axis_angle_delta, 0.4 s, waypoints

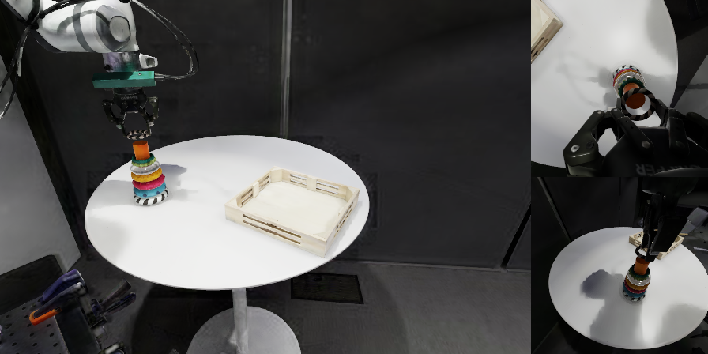R 480 348 220, -1 0 -100, -88 47 1, 60. Camera 189 -478 520, 61 63 -48, 72 -69 0

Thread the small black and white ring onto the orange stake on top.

position: 0.2 0.2 -1.2; rotation: -0.28 -0.89 -0.36 0.4; gripper: 1.9
